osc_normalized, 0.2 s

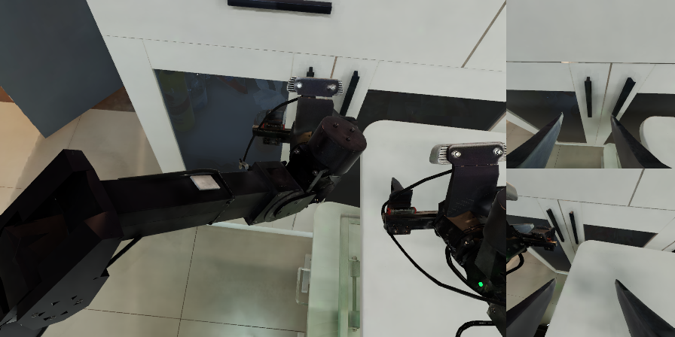R 338 -251 392, 84 14 -52, 16 -99 0, 86. L 479 -84 357, 95 2 -33, 1 -100 -3, 69. Camera 76 -38 863, 48 6 -87, 11 -99 0

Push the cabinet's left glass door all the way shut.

done
